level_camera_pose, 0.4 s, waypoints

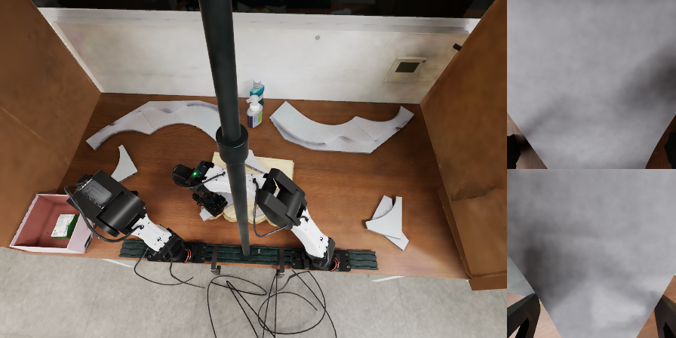R -153 854 319, -1 100 1, 78 1 -63, 71. L -472 902 301, 0 100 1, 3 -1 100, 95. Camera 916, 0 87 48, 100 1 0
R462714330499600501578501437071 L382726325500600501503499600095

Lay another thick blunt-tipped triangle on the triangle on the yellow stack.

R462715329500600500578500437031
